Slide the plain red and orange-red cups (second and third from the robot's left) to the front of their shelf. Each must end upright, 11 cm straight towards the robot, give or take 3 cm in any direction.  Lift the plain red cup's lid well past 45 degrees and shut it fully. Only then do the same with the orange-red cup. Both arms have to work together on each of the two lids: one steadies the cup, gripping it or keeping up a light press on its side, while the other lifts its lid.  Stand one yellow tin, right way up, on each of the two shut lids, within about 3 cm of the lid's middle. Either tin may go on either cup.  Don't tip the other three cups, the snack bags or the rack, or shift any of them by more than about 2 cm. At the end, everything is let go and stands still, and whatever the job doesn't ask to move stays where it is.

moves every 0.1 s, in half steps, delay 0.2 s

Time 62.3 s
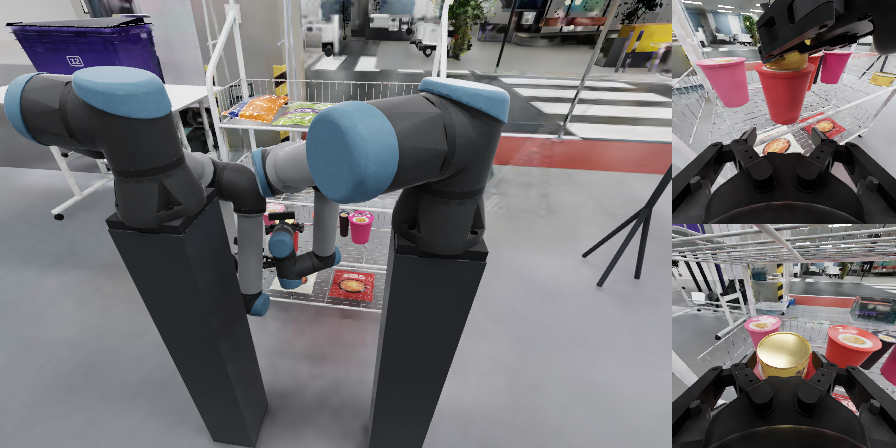C533 R452676517490536593599500510085 L439700498554541574581500441084

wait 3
R504498489500492500500
R507496477500482500500
R509494468500474500500
R507496477502480500500
R509496478502480500500
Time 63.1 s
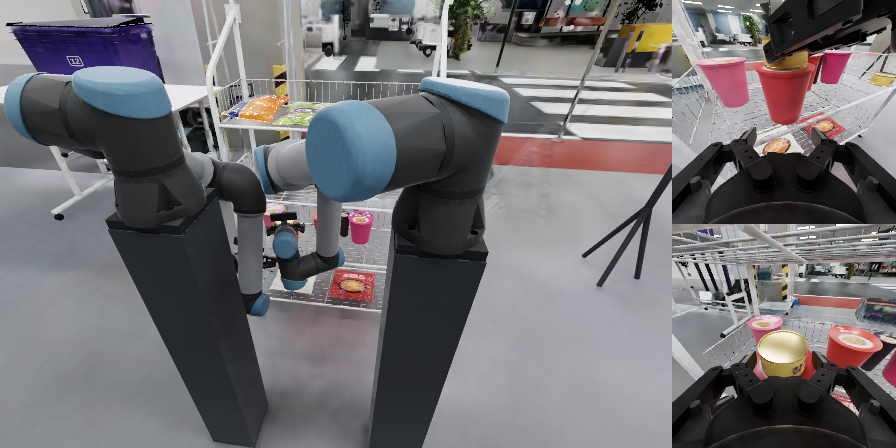C533 R452675514484536592599500517085 L439700498554541574581500441084

R513498478502480500500
R517500469500476500500
R514498474500480500500
R516498475500482500500 L512500498
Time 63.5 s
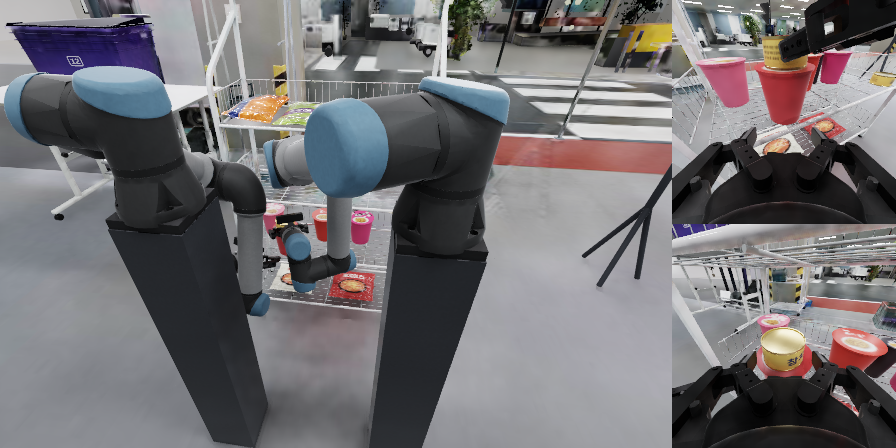C533 R454674510472535589595500530085 L439700498554541574581500441084

R517498477500484500500 L524498496500498500500
R521498477500482500500 L534498495
R520500475500482500500 L533500493500496498500
R523500478502484500500 L535500493
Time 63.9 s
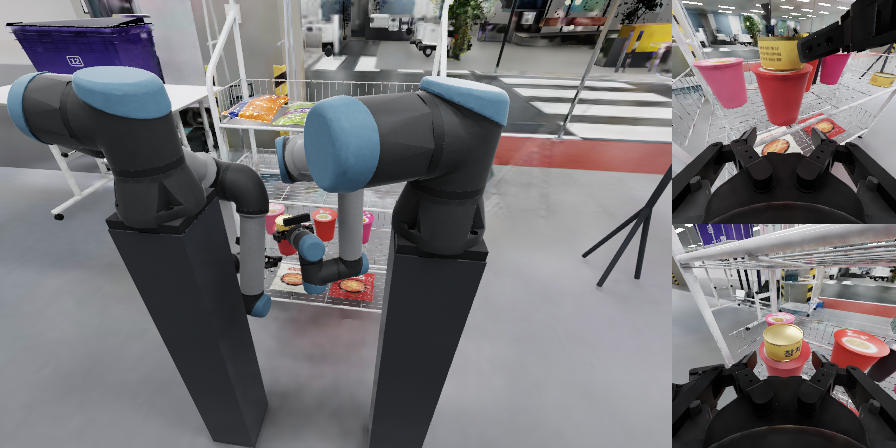C533 R457674505462535585591500541085 L441700498553541574581501441084

R525500480502488500500 L535500493
R527504480500490500500 L535500493498498500500
R529508477500488500500 L533500493
R529510481500490502500 L533500491500496500500
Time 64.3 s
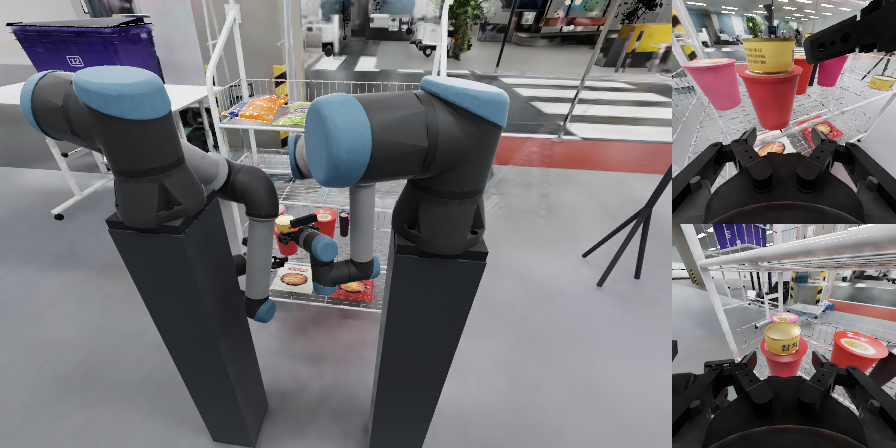C533 R461673502454534582587500549085 L447700497552540575582500443084

R532512483500494500500 L533498493
R532512485500496500500 L535500493
R532512483 L535500493498498500500
R532512485500496502500 L535500493
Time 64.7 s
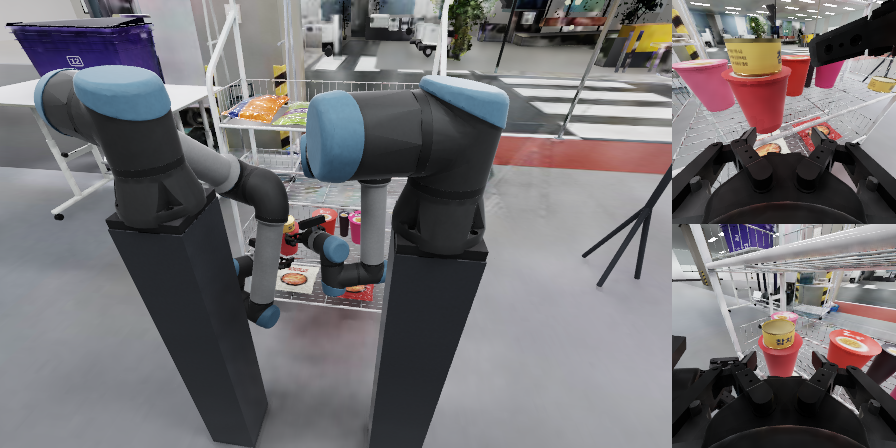C533 R466673500449533579584500554085 L453700496551540576583500444084

R532514485 L535498493500496500500
R532514487 L536496496502496500500
R530514487 L536496496500494500500
R531514489500498500460 L536498496500494500500
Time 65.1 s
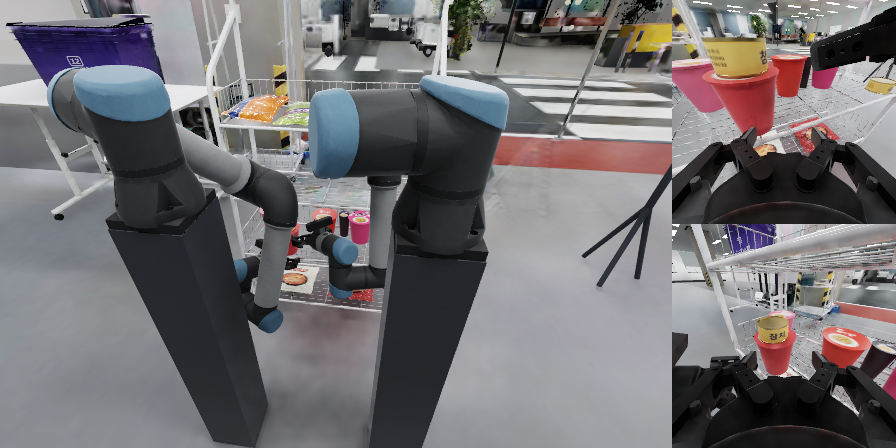C533 R471674499447532579583500556085 L458700495549541577584500446084

R531514489500498500460 L536498498500494500500
R533514489500500500460 L536498500500494500500
R531512489500500500460 L534500499500492500500
R532514487500500500460 L536498500500490500500
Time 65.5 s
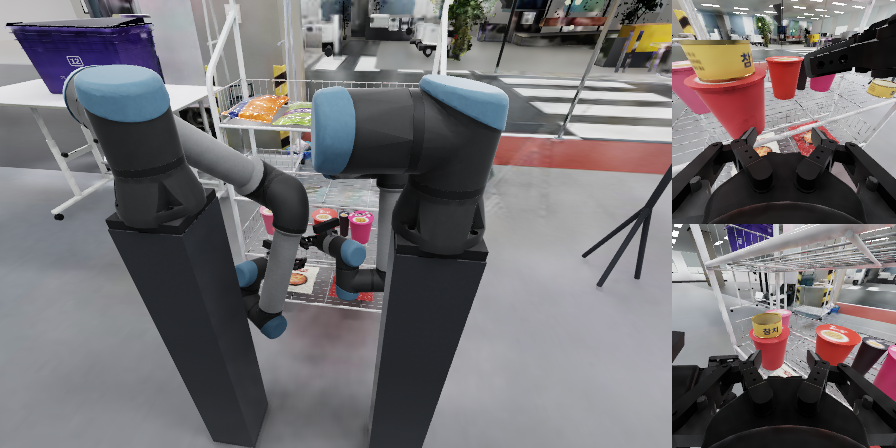C533 R477675498447532578583500556062 L464699495546540579586500450084

R532514487500498502460 L537498502500490500500
R532514487498500502466 L535498503500490500500
R531512489498500502481 L533498503500490500500
R529512489498500500494 L531498503500488500500
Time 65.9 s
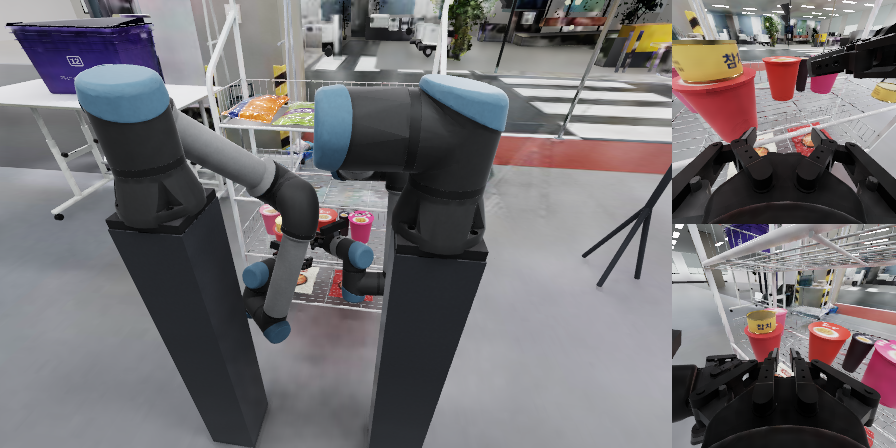C533 R483676498446531579582500557012 L469699495541541582589500455084

R531514489 L529498506500488500500
R530514487 L529498506500488500500
R530514487500500500500 L527496506500490500500
R528514488 L527496506500490498500
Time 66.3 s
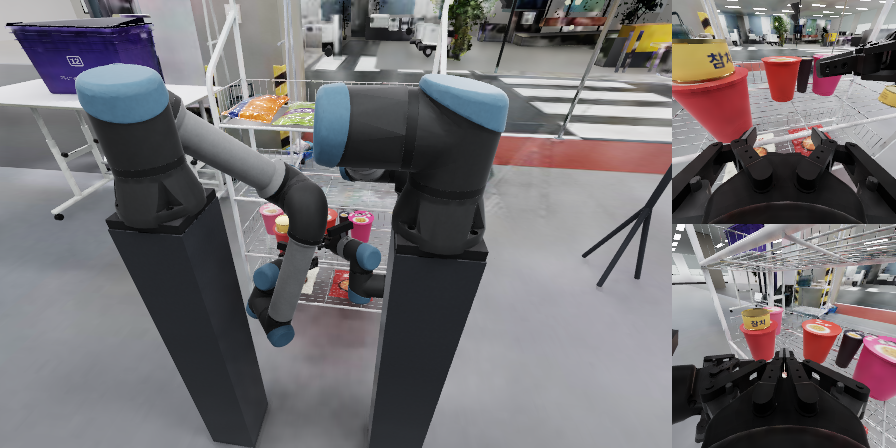C533 R488677497446530579582500557001 L474700495534541585593501462084

R531514489 L527496506500490498500
R531514489500500502499 L530498508500488498500
R529512489 L527496506500490500500
R528512488 L528496508500490500500
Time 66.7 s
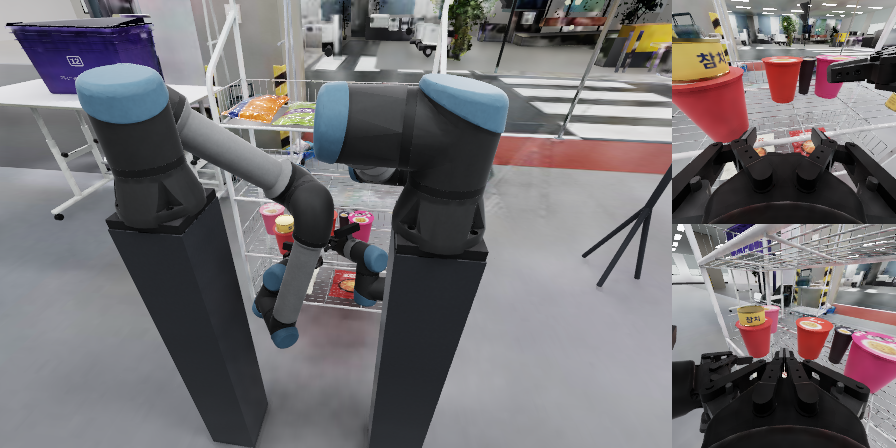C533 R494678497446530579582499557001 L477699496529541587595500469084

R529512489 L528496508500490500500
R530514487 L530496510500488500500
R526514488498498502499 L528496508502488500500
R528514488 L527496516502490498500
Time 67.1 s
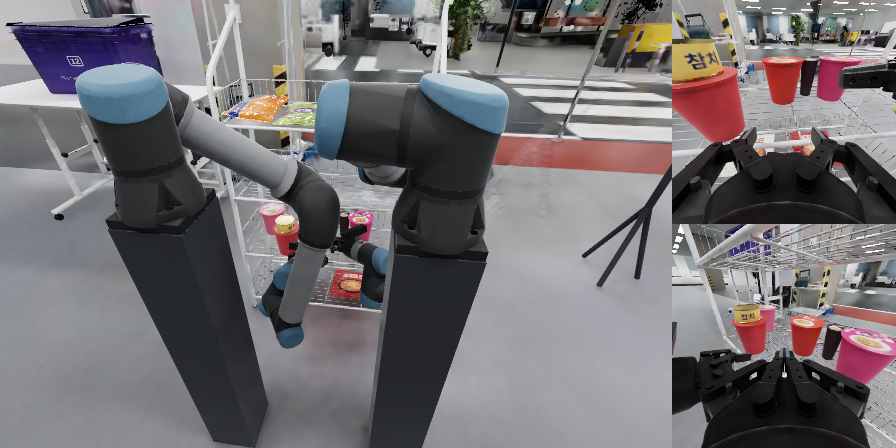C533 R499679496446529579582499557001 L480700497522541588597501475084

R529514489 L526496522502490498500
R531512489500500500499 L527496528500490498500
R527512490 L524496527500490500500
R527512490 L519496529500494500500
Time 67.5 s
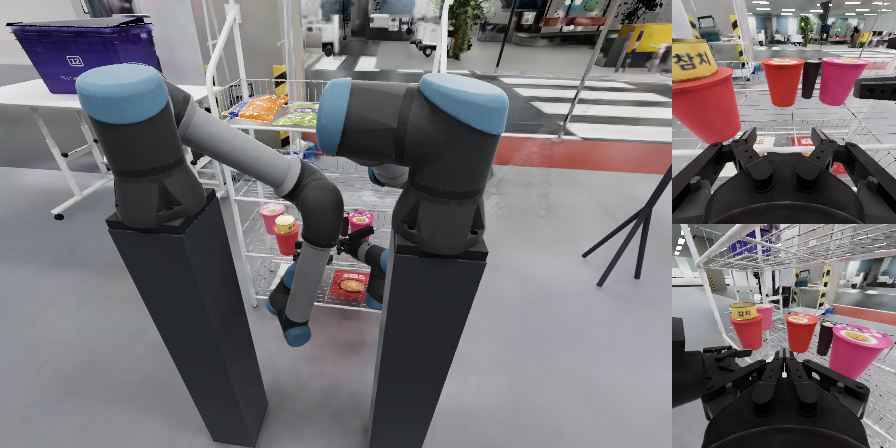C533 R505680495445528579582500557001 L484699500516541590598500482084

R527512490 L515496532500496500500
R529512489500500502499 L514496536
R526512488 L513496534500496498500
R515512490 L510496525
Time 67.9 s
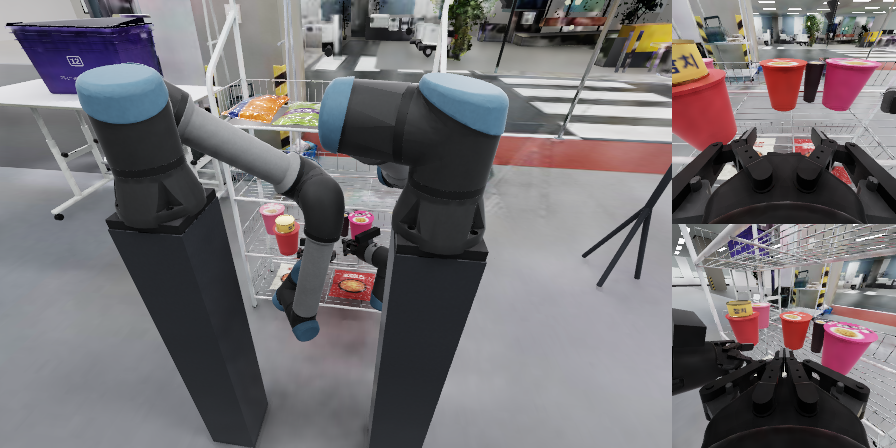C533 R511681495445528579582499557001 L486700505512541590599501486084

R513510490 L510496523
R513510492 L510496523
R519510491 L510496527500498500500
R517510491500498502499 L510496525
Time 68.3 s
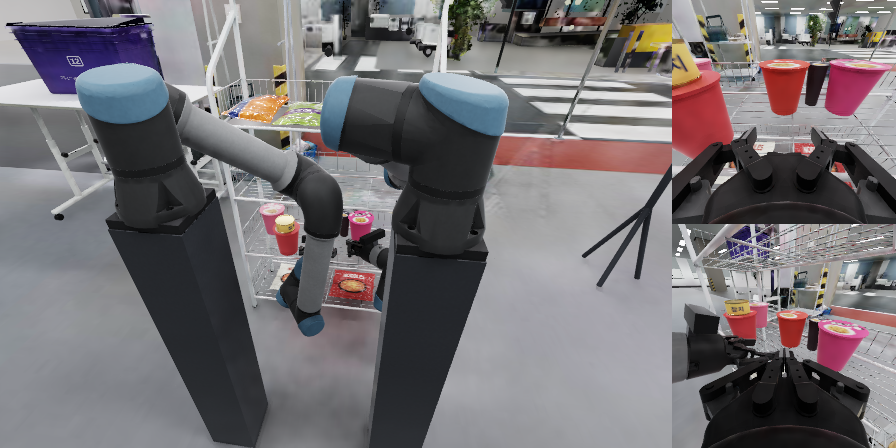C533 R515682494445527579582499557001 L486700509511541590599500488084

R515510490 L510496523
R513510490 L507496521
R507508491 L509494517
R507508491 L509494517
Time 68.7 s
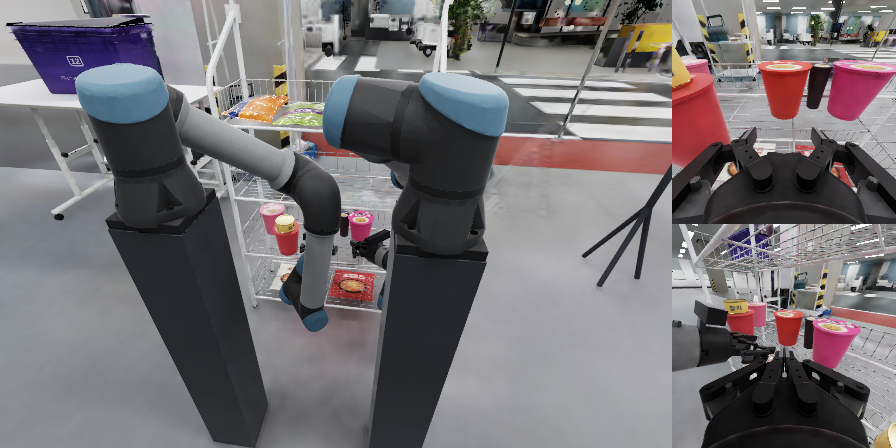C533 R518682494444526579581499558001 L487700513510541591599500489084

R505508491 L508496515502498500500
R507508493 L508496515
R505508493 L506496513
R505508491 L504498512
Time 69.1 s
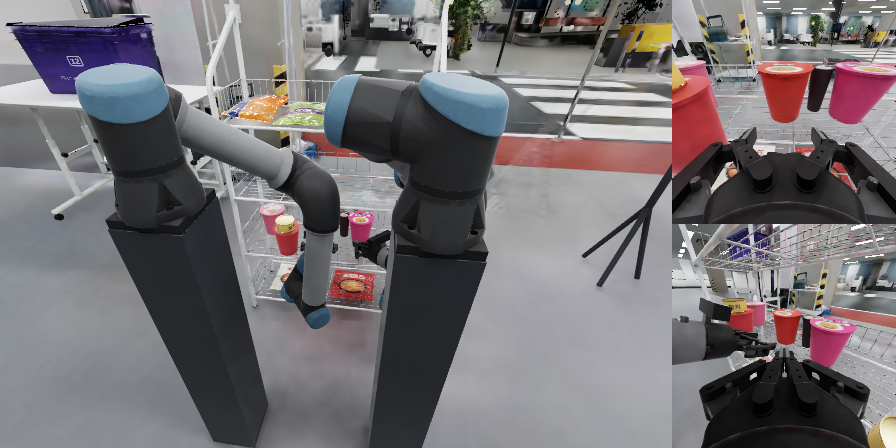C533 R520683494444526579581499558001 L487699515510541591599500489084

R505508491 L506498511
R503508491 L508498511
R503508491 L505498509
R501506492 L505498509
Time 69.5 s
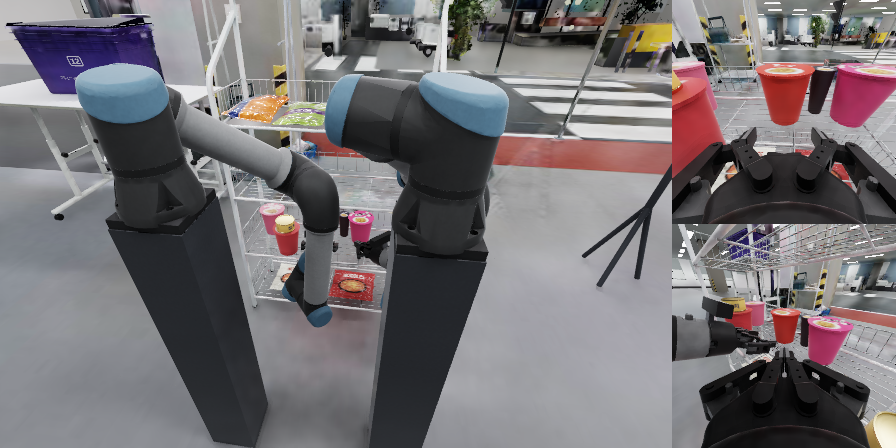C533 R522683494444526579581499558001 L487699517509540591599500490084

R501506492 L505498507
R499506492 L505498507
R501506494 L505498507
R501506494 L505498509
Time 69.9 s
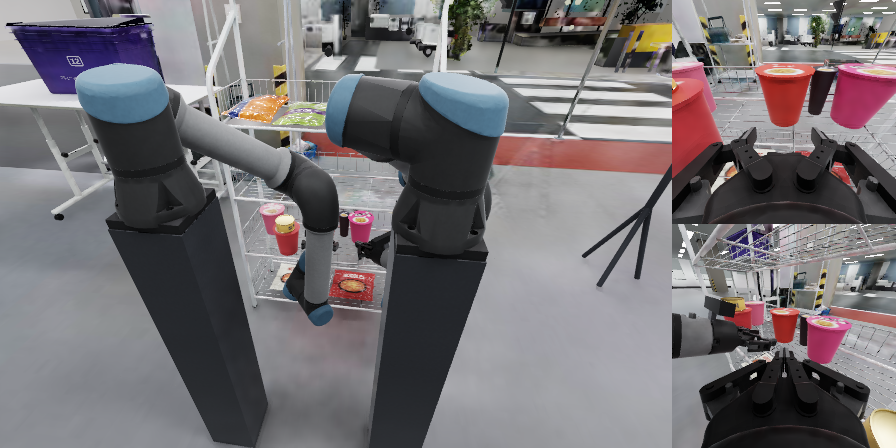C533 R523683494444526579581499558001 L488699518509540591599500490084

R501506494 L505498509
R501506494 L503498508500498500500
R501506494 L503498508
R503506493 L505498507
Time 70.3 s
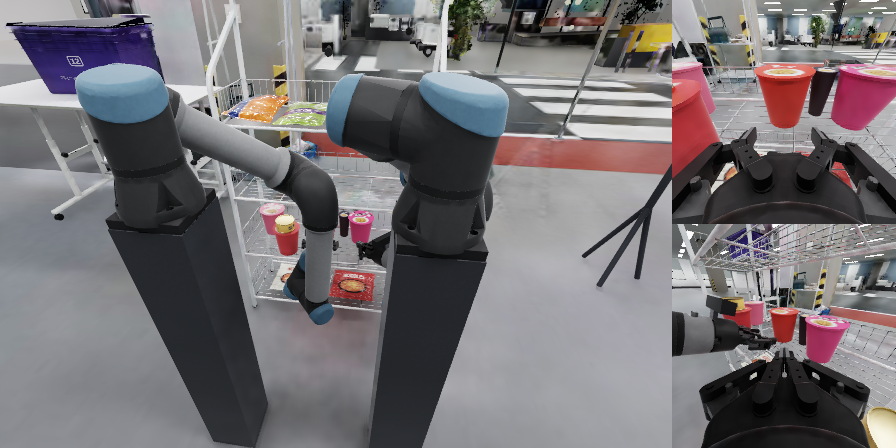C533 R524684493444526579581499558001 L488699519509540591599501490084

R501506492 L507496509
R501506492 L507496507
R497504494 L505496505
R497504494 L507496503
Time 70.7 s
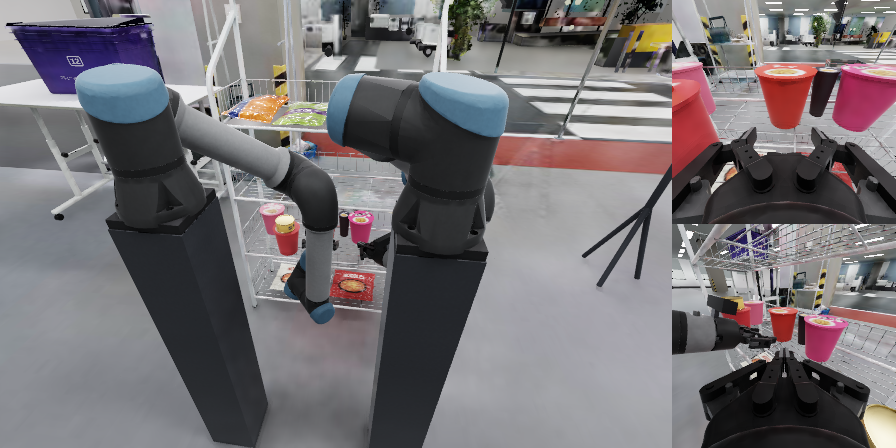C533 R525684493444526579581499558001 L487699520508541591600501491084

R495504495 L507496503
R495504495 L505498503
R497504496 L504498501
R497502496
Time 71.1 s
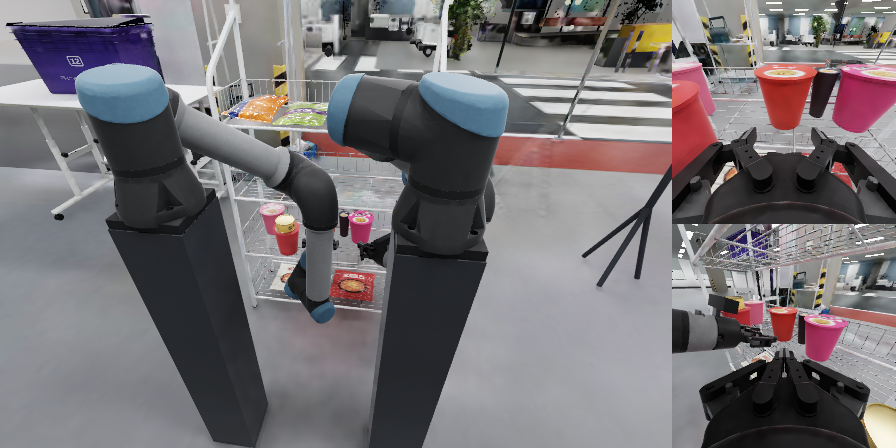C533 R525684493444526579581499558001 L488699520508540591600501491084

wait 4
L502506512
L503510522
L503516530
L500518526498498500500
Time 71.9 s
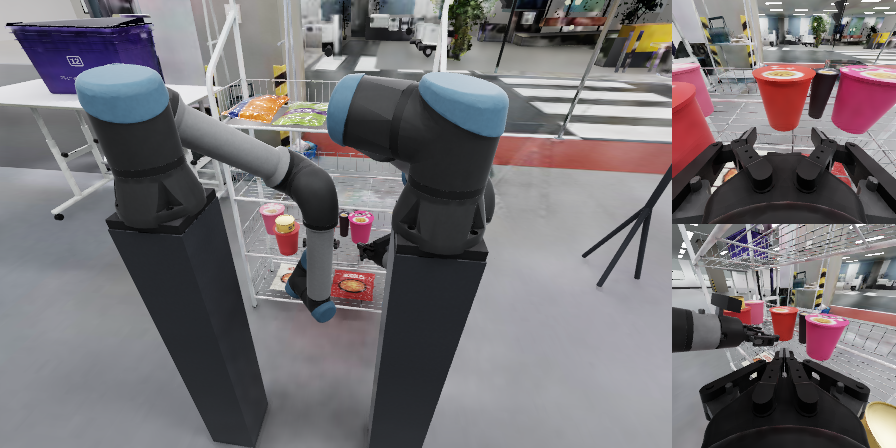C533 R524684492444527579581500558001 L489699522508540591600500491084

L496520527
L496518527
L494516527
L493516523
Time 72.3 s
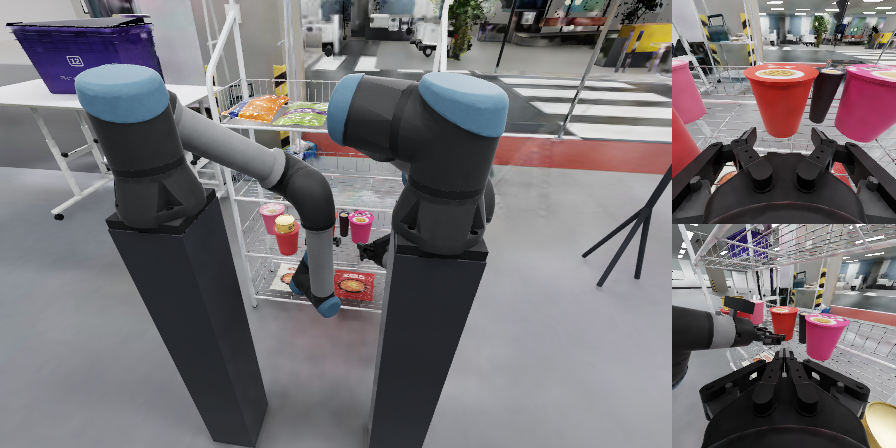C533 R524684492444527579581500558001 L490701528508541591600500491084

L493514521
L493514517
L493514517
L492514511
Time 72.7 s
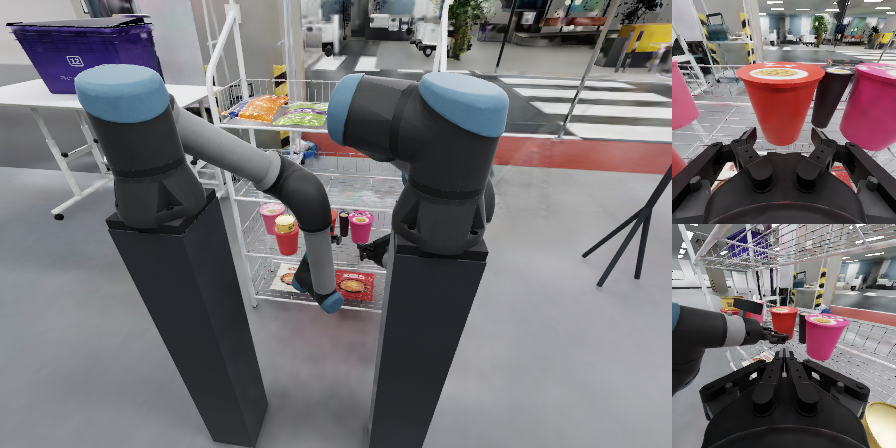C533 R524684492444527579581500558001 L491702533508541591600500491084

L492512511
L491510509
L491510509
L493512507
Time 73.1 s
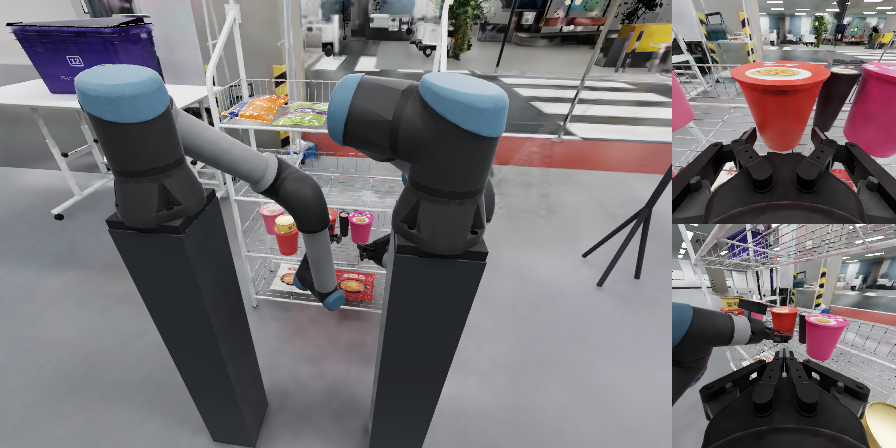C533 R524684492444527579581500558001 L491703536508541591600500491084

L493512507
L491510507
L491510505
L490510504
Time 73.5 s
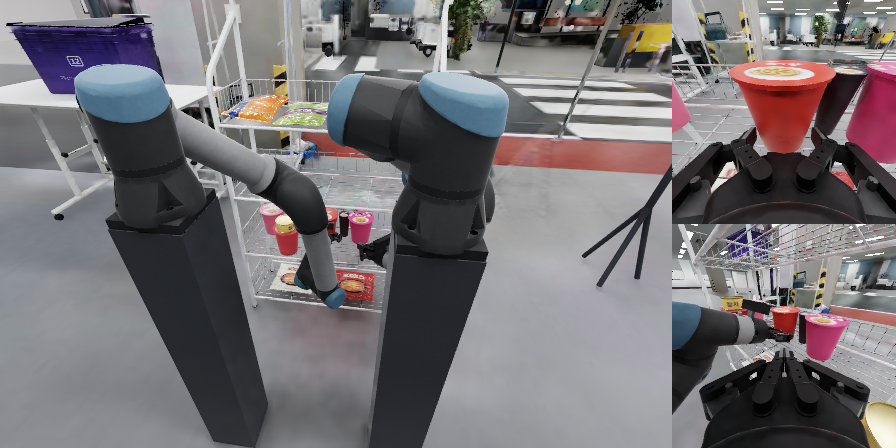C533 R524684492444527579581500558001 L491704538508541591600500491084

L492510503
L490510504
L492510501
L490510502
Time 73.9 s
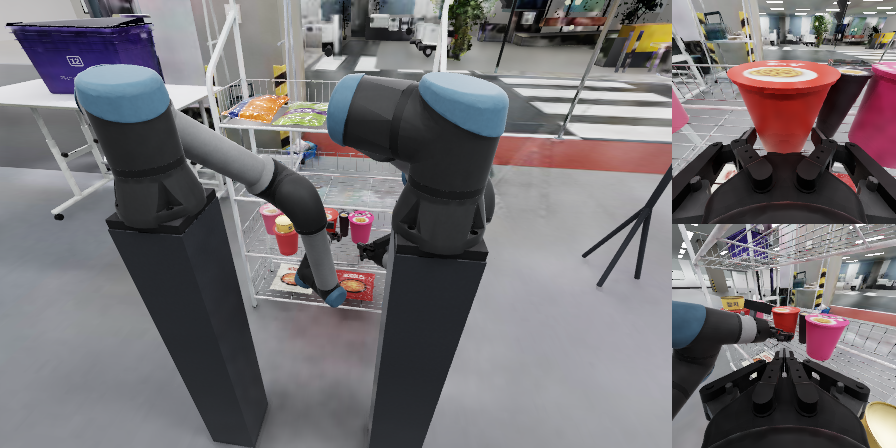C533 R524684492444527579581500558001 L491704539508541591600500491084

L492508501
L490508502
L492510501
L492510501
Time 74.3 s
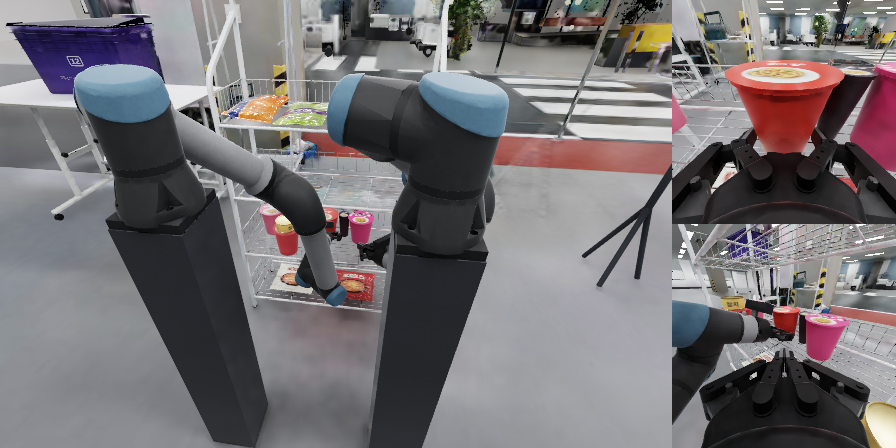C533 R524684492444527579581500558001 L491704540508541591600500491084

L492510501
L490508502
L490508502
L490510502
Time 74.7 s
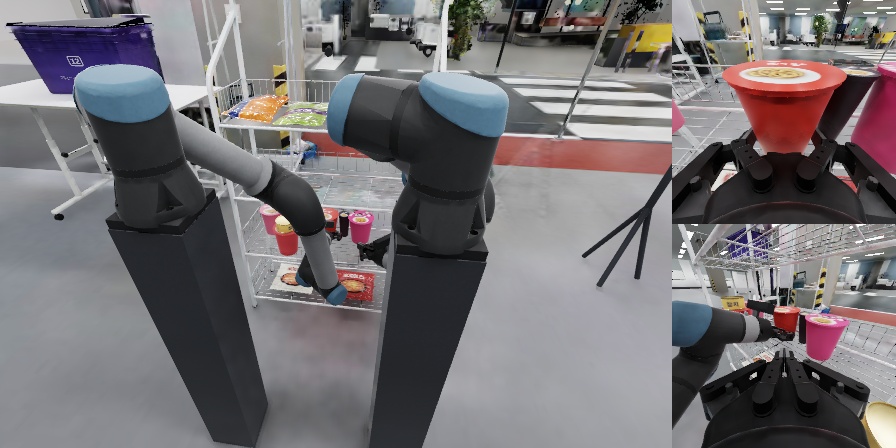C533 R524684492444527579581500558001 L492704541508541591600500491084

L492510499
L491510497
L491508495
L491508495
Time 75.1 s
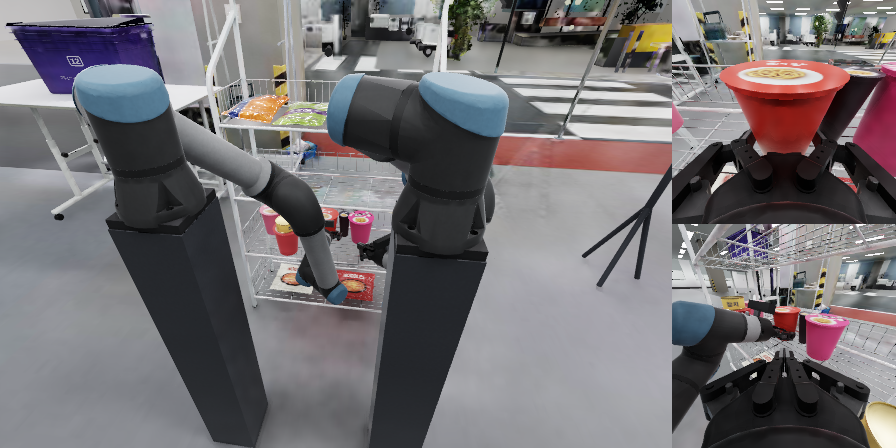C533 R524684492444527579581500558001 L491705542508541591600500491084

L493506497
L496504499
hold
hold
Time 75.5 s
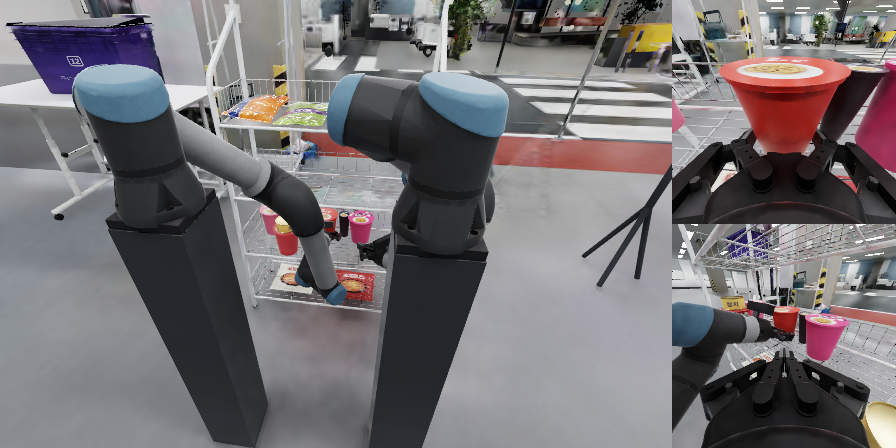C533 R524684492444527579581500558001 L491705542508541591600500491084

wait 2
L500500500500498500460
L500500500500498500460
L500500500500498500460
L502500500500500500460
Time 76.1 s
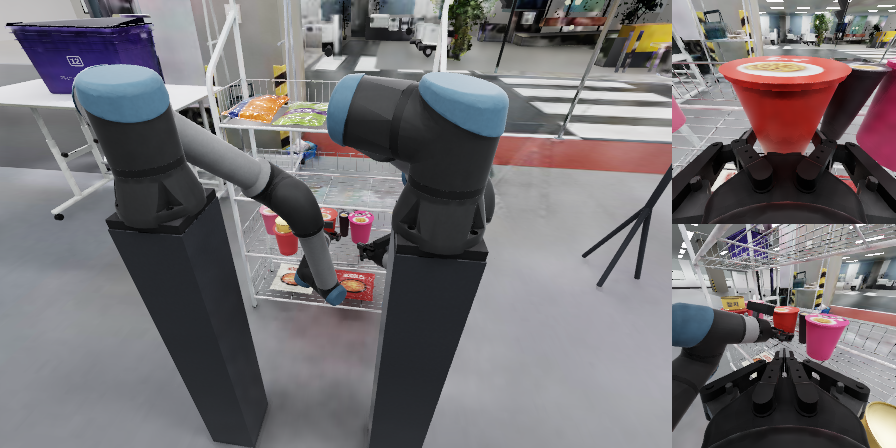C533 R524684492444527579581500558001 L490706542507541591600500492081

L502500500500500500460
L502500500500500500460
hold
hold
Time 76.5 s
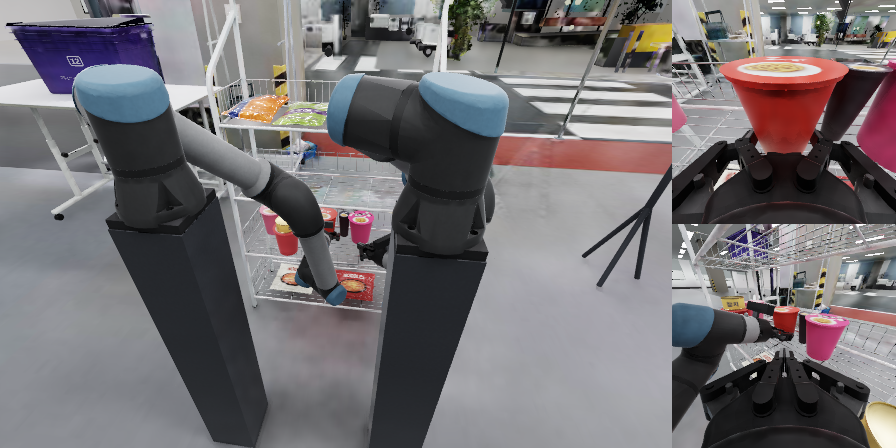C533 R524684492444527579581500558001 L490706542507541591600500492077

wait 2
R490502500 L500498488
R480502499 L498498476500502500490
R473502498 L499496466500504500490
R473502498 L499496468
R474502500 L501496469500506500490
R474502500 L502494471502506500490
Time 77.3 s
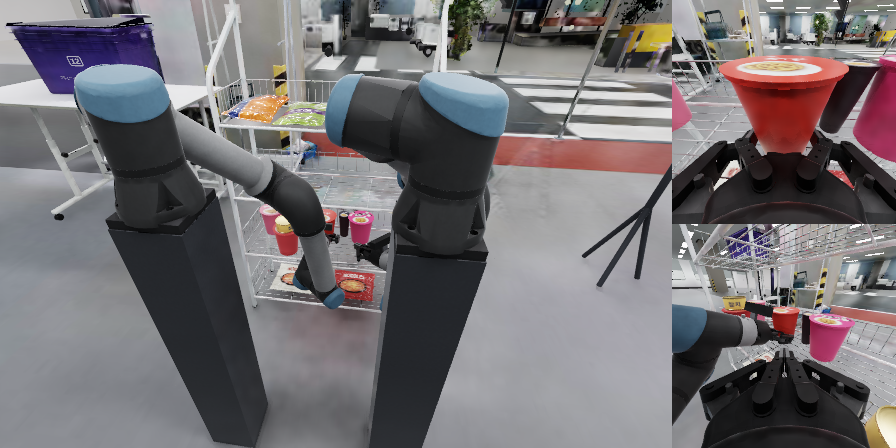C533 R521685492444527579581500558001 L489706537508541591600501491077

R474502500500500502499 L501494469502508500490
R473502498 L501494469502508498490
R474502500 L501496467500508498490
R474502502 L503494469500510498490
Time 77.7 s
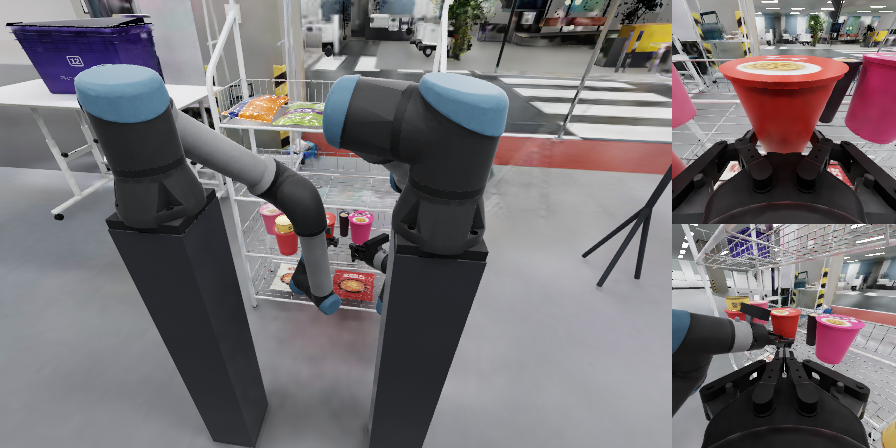C533 R516685492444526579581500558001 L489706532511541591599501488077

R474502504 L503494469500510500490
R474502504 L504494471502510500490
R482500503 L505494483502506500490
R484500502500498500499 L505494483502506500490
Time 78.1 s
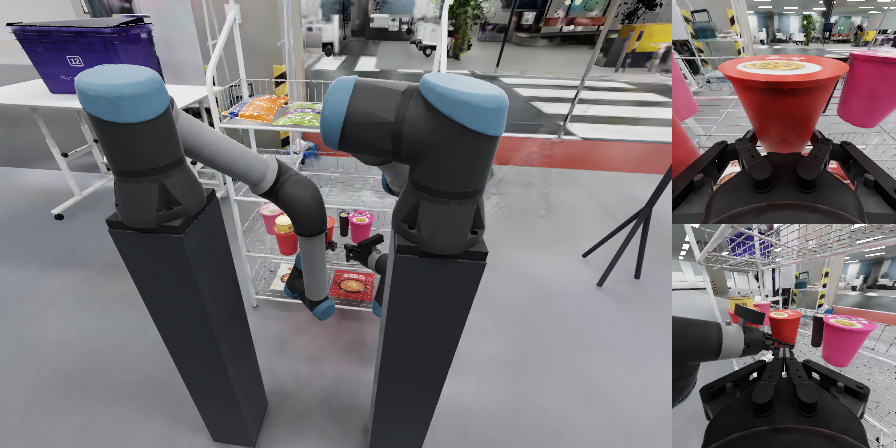C533 R512685493444526579581500558001 L488706526516541590598500482076

R484500504 L501496482500508500490
R483500505 L503494477500510498490
R485500506 L503494481500508498490
R486500504 L503494483500508498490
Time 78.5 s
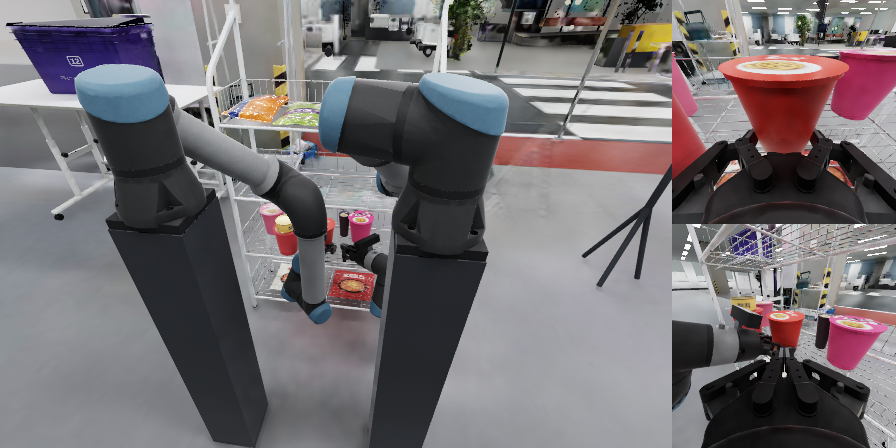C533 R508686493443526578581500559001 L488706522520541589598501478076

R487500506 L504494485502506500490
R490500504 L504494489502506500490
R490500504 L503494491502504500490
R492500503 L500496490500506500490
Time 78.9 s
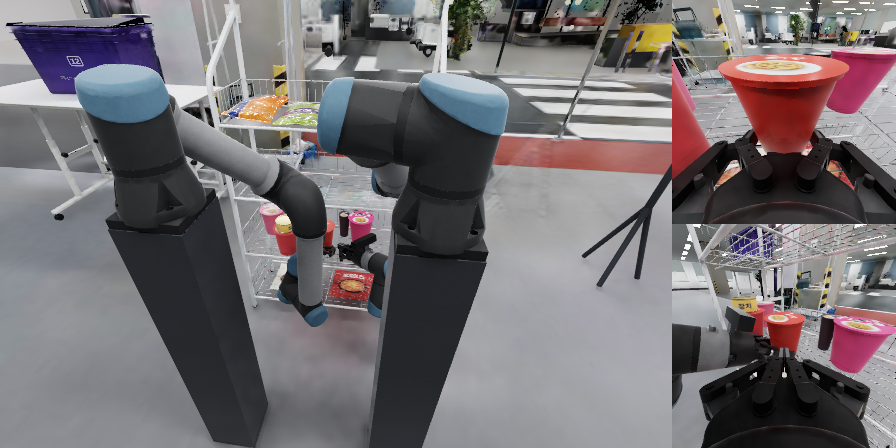C533 R506686494443526578581500559001 L488706519524541588596500474076

R490500504 L500496490
R492500503 L500496490500504498490
R492500501 L501494494
R494500501 L503494493502504498490
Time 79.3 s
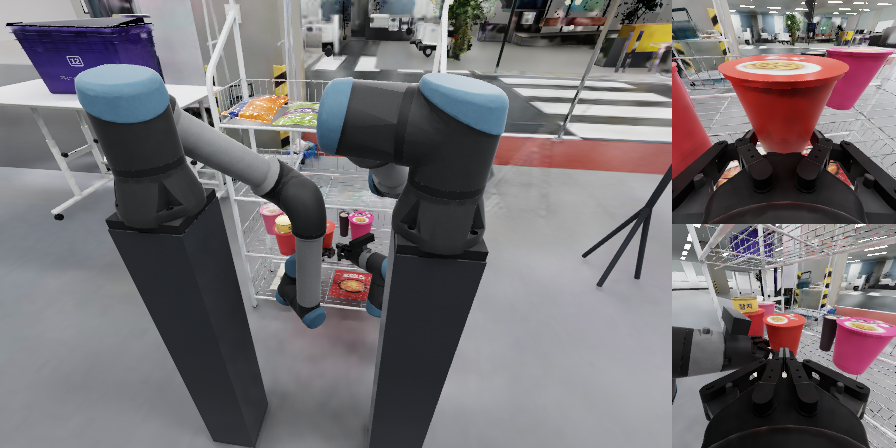C533 R504686494443526578581500559001 L488706517526541587596501471076

R494500501500498500499 L503496493
R494500503 L503496493502504500490
R494500503 L501496494
R496498503 L501496496
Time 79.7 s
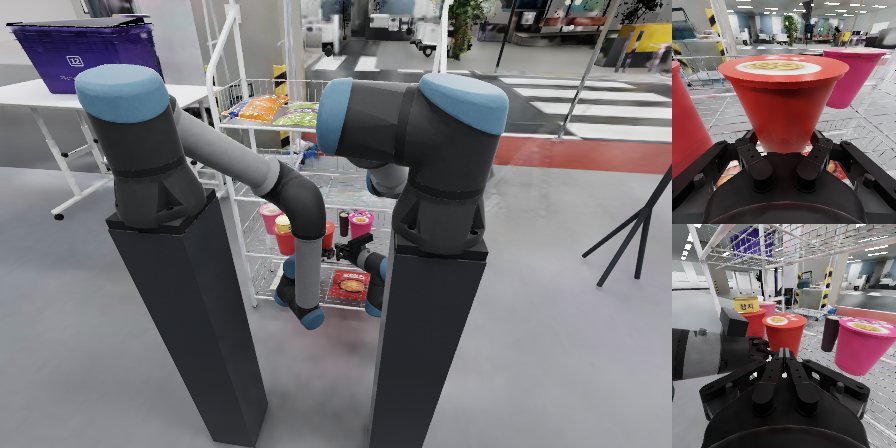C533 R503686494443526578581501559001 L488706515528541587595500469076

R496498503 L501496496500502498490
R496498503 L501496496
R497498505 L501496494500504498490
R497498505 L501496496
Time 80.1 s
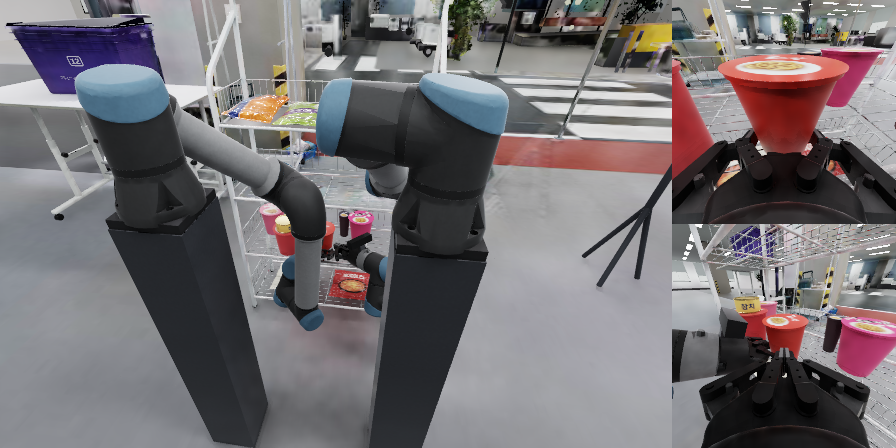C533 R502686494442526578580501559001 L488706514529541586595500468076

R497498505 L501496496
R497498505 L499496496502502500490
R497498505 L499496496
R497498505 L499496494
